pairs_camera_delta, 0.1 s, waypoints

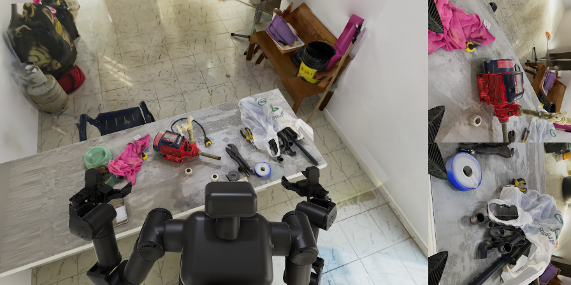R 382 151 1227, -21 -35 91, 97 -21 14, 95. L -397 151 1092, 33 -32 89, 91 36 -21, 95. Camera 1228, -1 -52 -85

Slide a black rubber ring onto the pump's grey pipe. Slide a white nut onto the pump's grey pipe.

L: position x=+31 y=-2 z=+78 rotation rx=-1.0 ry=-1.2 rz=+5.0
